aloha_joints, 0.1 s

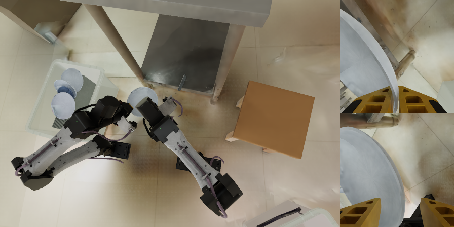R joints 51 65 52 -43 1 91, 188 0 372, 37 44 -82, -53 -62 -58, 39. L joints -39 48 44 -53 -6 98, 189 107 364, 50 -25 -83, -57 62 -53, 3. Camera 31 -214 1126, 21 17 -96, 17 -98 -14
[-0.675, 0.845, 0.774, -0.922, -0.112, 1.705, 0.03, 0.888, 1.131, 0.915, -0.749, 0.011, 1.590, 0.41]

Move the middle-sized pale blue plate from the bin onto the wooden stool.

[-0.675, 0.845, 0.774, -0.922, -0.112, 1.705, 0.00, 0.886, 1.153, 0.902, -0.718, 0.000, 1.593, 0.41]
